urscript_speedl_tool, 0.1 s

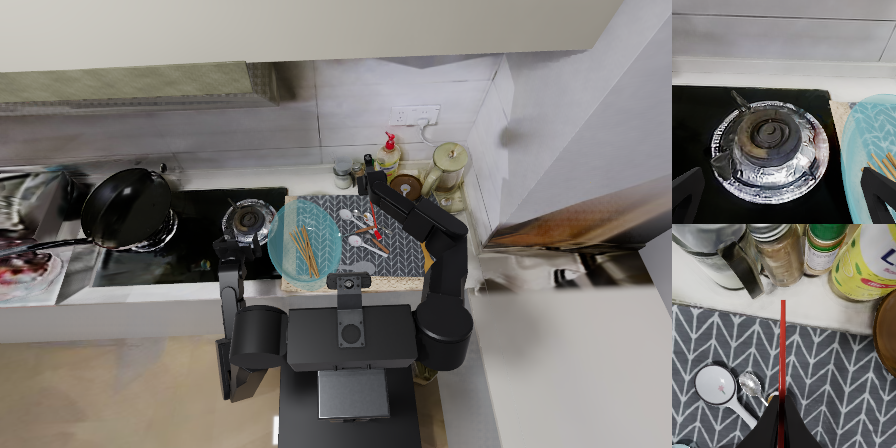R 104 1148 789, -6 91 42, 99 0 14, 3. L -340 1099 562, -4 37 93, 100 -3 5, 99. Camera 1298, -1 88 48, 100 2 0

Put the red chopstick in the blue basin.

speedl(in_tool([-0.018, -0.018, -0.022, 0.02, -0.20, 0.00]), a=5) # right
rq_move(255) # right
speedl(in_tool([0.000, 0.000, 0.000, 0.00, 0.00, 0.00]), a=5) # left
rq_move(2) # left
